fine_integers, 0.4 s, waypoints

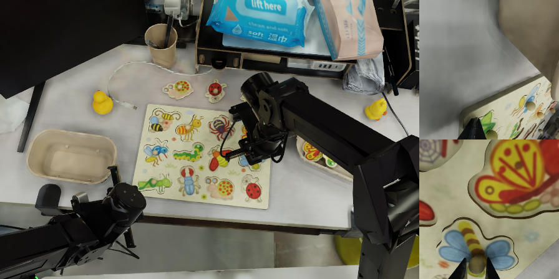R 318 -110 21, -7 10 -99, 43 -90 -12, 12. L 234 147 19, 62 -14 -77, 78 17 60, 0. Camera -3 -2 850, 40 -1 -91, 3 -100 2
31842,-11019,2080,-29531,-6686,714,1163,23417,14689,1880,16617,18693,4347,0

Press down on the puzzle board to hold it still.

31879,-10918,2031,-29703,-6704,814,2663,22836,15119,1207,17002,18874,4318,0
